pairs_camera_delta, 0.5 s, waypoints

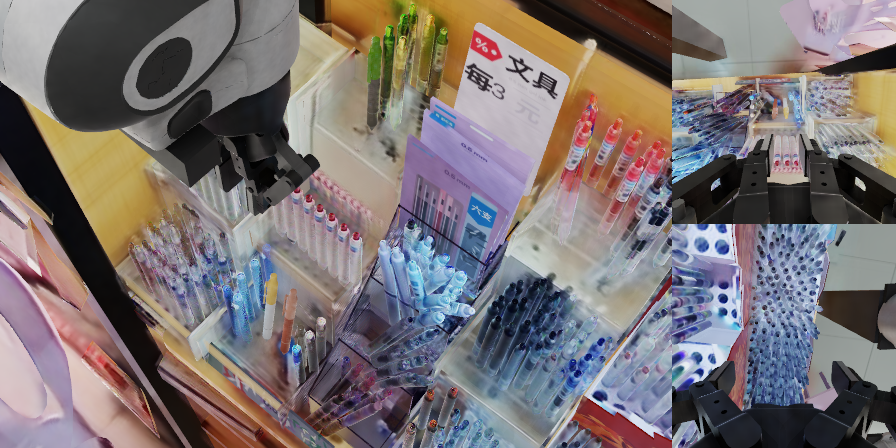R 296 230 577, -2 49 87, -53 73 -43, 85. L -69 -32 663, -2 50 87, -75 -58 32, 24. Camera 914, -1 -48 -88

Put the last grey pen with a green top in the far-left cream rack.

L: position x=+47 y=-72 z=-35 rotation rx=-1.4 ry=-0.8 rz=+1.4
